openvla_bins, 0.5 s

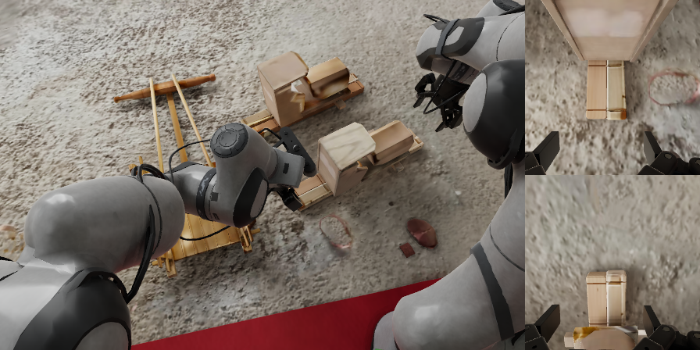R 451 -155 1046, -9 51 86, 47 78 -41, 88. L 65 33 957, 35 27 90, 47 78 -42, 88. Camera 972, 0 -46 -89

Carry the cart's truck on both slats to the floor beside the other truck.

129 129 128 128 129 128 255 127 129 127 128 128 128 255
